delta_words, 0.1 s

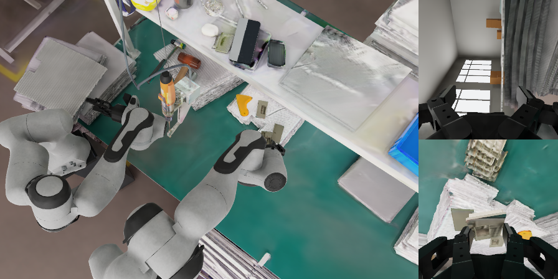R 233 1186 336, 9 78 62, -99 -2 17, 40. L -491 1160 493, -95 -4 31, -3 100 2, 85. Camera 1369, 0 96 28, 100 0 0

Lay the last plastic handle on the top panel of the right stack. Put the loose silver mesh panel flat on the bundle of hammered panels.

R right 21 up 2 away 28 cw 6 tipright 1 close 40 L close 1
